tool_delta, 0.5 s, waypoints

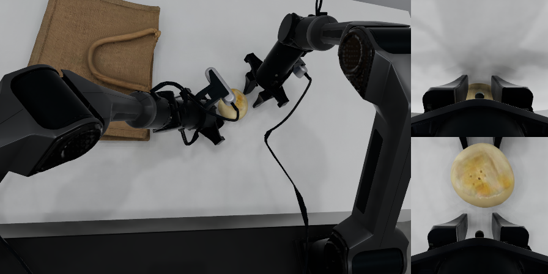R 220 706 398, -17 98 -13, -53 2 85, 33. L 126 708 341, 57 73 37, -55 1 83, 32. Camera 720, 13 92 37, 99 -14 0

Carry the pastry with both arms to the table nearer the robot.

R530498500501500497499 L491502507500500500499
